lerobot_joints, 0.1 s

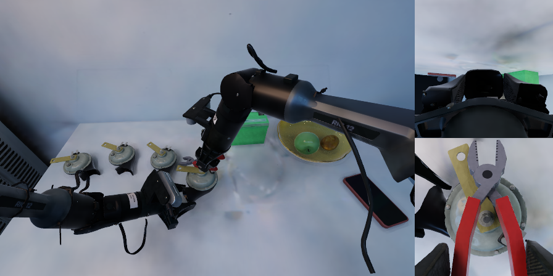R joints 41 109 -96 10 63 -21, 312 29 164, 9 29 -95, 86 -50 -7, 46. L joints -11 97 -21 62 -48 -22, 262 93 70, 39 -75 -54, 87 48 -5, 53. Camera 12 24 548, 70 1 -72, -2 -100 -4
{"right_j1.pos": 40.5, "right_j2.pos": 109.1, "right_j3.pos": -96.2, "right_j4.pos": 10.1, "right_j5.pos": 63.4, "right_j6.pos": -20.9, "right_grip.pos": 46, "left_j1.pos": -11.0, "left_j2.pos": 96.8, "left_j3.pos": -21.4, "left_j4.pos": 62.1, "left_j5.pos": -48.3, "left_j6.pos": -22.5, "left_grip.pos": 53}

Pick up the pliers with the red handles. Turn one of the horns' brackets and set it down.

{"right_j1.pos": 43.2, "right_j2.pos": 110.2, "right_j3.pos": -97.5, "right_j4.pos": 9.7, "right_j5.pos": 65.0, "right_j6.pos": -19.8, "right_grip.pos": 44, "left_j1.pos": -9.3, "left_j2.pos": 96.8, "left_j3.pos": -21.5, "left_j4.pos": 62.4, "left_j5.pos": -48.4, "left_j6.pos": -22.5, "left_grip.pos": 12}
